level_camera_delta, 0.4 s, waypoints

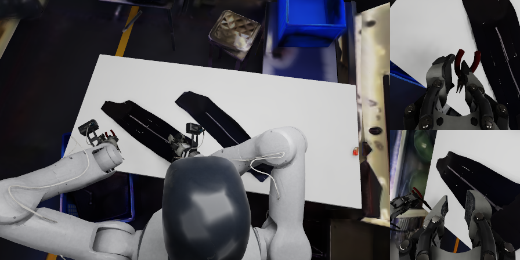R -100 998 326, -55 41 72, 67 73 10, 27. L -381 1015 327, -28 77 57, 84 -8 53, 9. Camera 1144, -1 94 34, 100 1 0

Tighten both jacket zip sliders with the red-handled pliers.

R434505498512491510501 L516495506505528513491
